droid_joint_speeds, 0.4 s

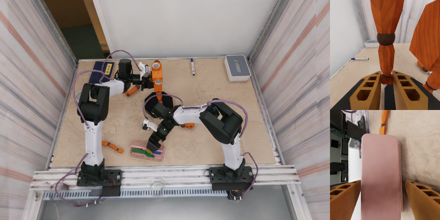R joints 51 114 64 -26 -48 -7, 139 67 46, -48 60 -64, 70 -18 -69, 85. L joints -14 129 85 17 71 27, 465 28 144, 5 -99 -14, -100 -5 0, 20. Camera -171 4 939, 50 -1 -87, -2 -100 0

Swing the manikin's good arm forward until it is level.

[0.16, -0.19, -0.08, 0.07, 0.47, -0.01, 0.08, 0.19, -0.13, -0.02, -0.43, 0.14, 0.30, 0.85]
